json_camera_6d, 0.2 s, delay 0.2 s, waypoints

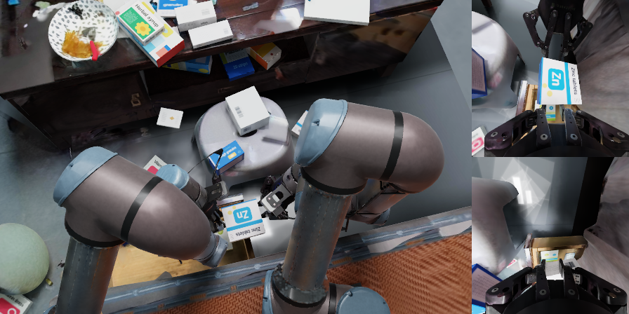R 79 156 1406, -46 51 73, 25 86 -44, 33. L -45 187 1395, 37 44 82, 25 80 -55, 32. Camera 1695, 0 -32 -95
{"right": {"position": [0.079, 0.156, 1.406], "rotation": [0.853, 0.020, 0.522, 0.251, 0.861, -0.443], "gripper": 0.033}, "left": {"position": [-0.045, 0.187, 1.395], "rotation": [0.893, -0.408, -0.188, 0.250, 0.800, -0.545], "gripper": 0.032}}

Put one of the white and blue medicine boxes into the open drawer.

{"right": {"position": [0.057, 0.165, 1.407], "rotation": [0.850, 0.023, 0.526, 0.250, 0.862, -0.441], "gripper": 0.032}, "left": {"position": [-0.065, 0.195, 1.394], "rotation": [0.892, -0.409, -0.191, 0.246, 0.796, -0.553], "gripper": 0.032}}
